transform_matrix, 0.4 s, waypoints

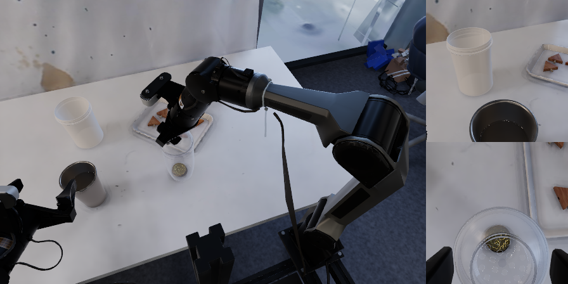R 299 -49 210, 34 27 -90, 63 -77 0, 65. L 220 233 230, 91 -26 -34, -29 -96 -6, 99. Camera -119 -6 718, 56 -19 -81, -31 -95 0
right matrix: 0.695 0.634 0.339 0.299 0.572 -0.773 0.272 -0.049 0.435 0.005 -0.901 0.210; gripper: 0.065
left matrix: 0.309 -0.290 0.906 0.220 -0.148 -0.956 -0.255 0.233 0.939 -0.055 -0.338 0.230; gripper: 0.099

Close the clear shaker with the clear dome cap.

right matrix: 0.695 0.634 0.340 0.279 0.570 -0.773 0.278 -0.065 0.439 0.001 -0.899 0.236
left matrix: 0.309 -0.288 0.907 0.220 -0.145 -0.956 -0.254 0.233 0.940 -0.053 -0.337 0.231; gripper: 0.100
